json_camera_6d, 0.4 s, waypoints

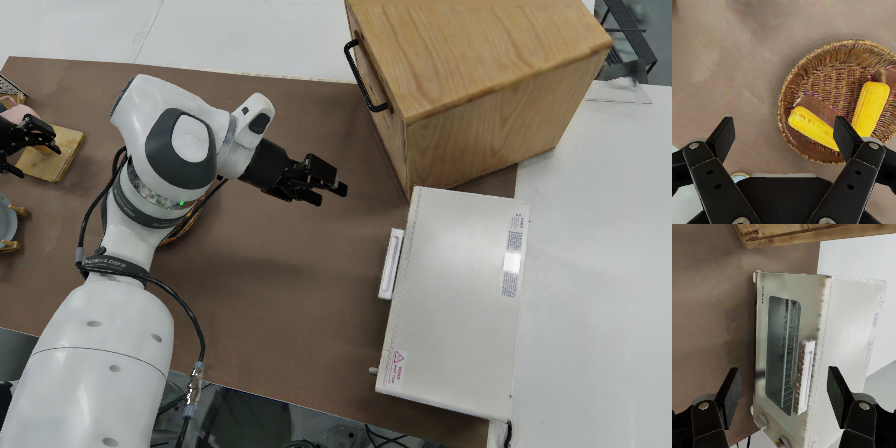R -10 -48 745, 76 33 56, 63 -18 -76, 67. L -627 -129 926, 16 35 92, 82 -56 7, 87. Camera 925, -18 -35 -92
{"right": {"position": [-0.010, -0.048, 0.745], "rotation": [0.152, -0.928, 0.340, 0.628, -0.175, -0.758], "gripper": 0.067}, "left": {"position": [-0.627, -0.129, 0.926], "rotation": [-0.544, -0.749, 0.377, 0.823, -0.563, 0.069], "gripper": 0.087}}

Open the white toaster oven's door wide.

{"right": {"position": [0.020, 0.010, 0.757], "rotation": [0.191, -0.926, 0.326, 0.272, -0.270, -0.924], "gripper": 0.062}, "left": {"position": [-0.554, -0.082, 0.967], "rotation": [-0.854, -0.407, 0.323, 0.488, -0.843, 0.228], "gripper": 0.087}}
